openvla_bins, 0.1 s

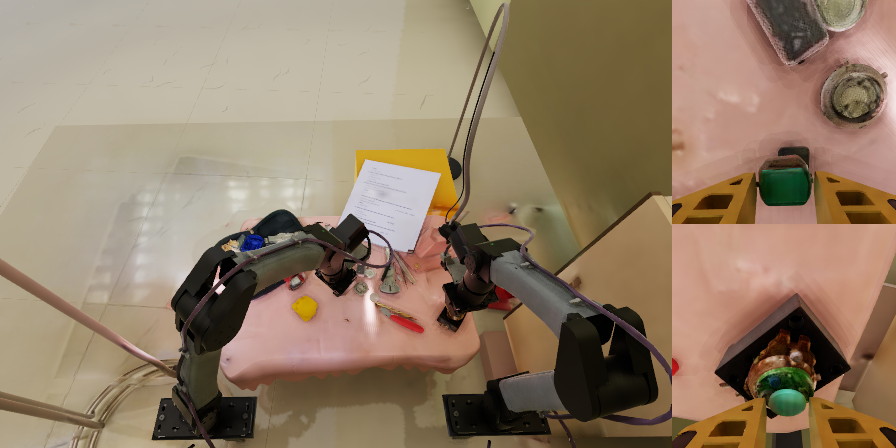R 289 195 870, 1 57 82, 97 -20 13, 17. L 9 144 936, 15 43 89, 72 57 -40, 24. Camera 894, -1 -57 -82

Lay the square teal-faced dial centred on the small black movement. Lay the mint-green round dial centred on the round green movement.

128 128 128 128 128 128 30 128 129 128 128 128 128 52
